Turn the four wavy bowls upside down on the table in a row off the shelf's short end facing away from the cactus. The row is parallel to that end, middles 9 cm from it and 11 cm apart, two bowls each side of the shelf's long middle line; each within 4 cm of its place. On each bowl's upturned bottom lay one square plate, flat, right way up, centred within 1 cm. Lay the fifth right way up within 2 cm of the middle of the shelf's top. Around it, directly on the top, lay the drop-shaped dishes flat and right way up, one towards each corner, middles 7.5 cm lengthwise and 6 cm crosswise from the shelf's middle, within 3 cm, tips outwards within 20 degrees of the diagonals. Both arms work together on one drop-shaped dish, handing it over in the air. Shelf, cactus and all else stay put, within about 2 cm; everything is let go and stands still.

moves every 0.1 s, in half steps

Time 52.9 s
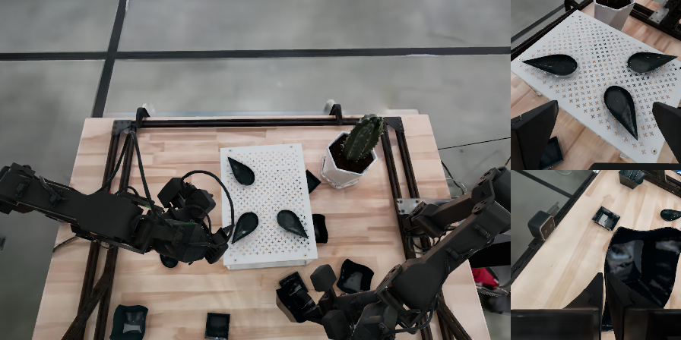C567 R529691241427566485462479590001 L482665294559571540561494421079

R511444535471504524500
R511442537471504526500
R511444539471504526500
R512444541471504524500
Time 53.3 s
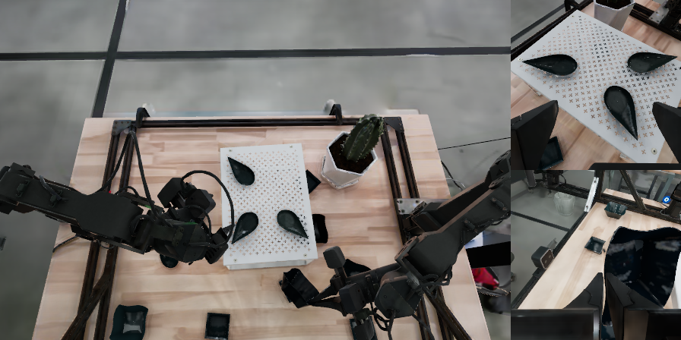C567 R531680248416548476468491594001 L482665294559571540561494421079

R510442543469504524500
R510442545471504524500
R512442545471504526500
R512440545471504526500
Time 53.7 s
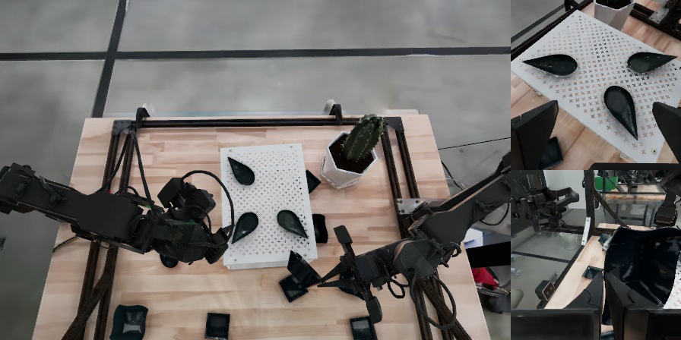C567 R533668257408527471471506596001 L482665294559571540561494421079

R510442545471504524500
R510440547469504524500
R513440549469504524500
R511440551471504526500
